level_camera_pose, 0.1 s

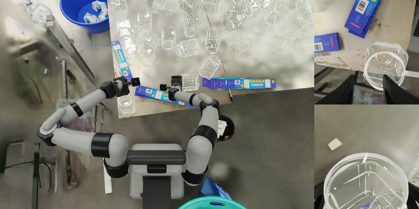R 140 1261 556, 20 79 59, -8 -58 81, 88. L -178 1060 434, 21 95 21, 22 16 -96, 33. Camera 1320, 0 95 31, 100 0 0
R535815389520579559492442581088 L456765359521595521522516404033

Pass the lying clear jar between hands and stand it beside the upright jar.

R534807389511580559501441581082 L459764360521596521523516404034
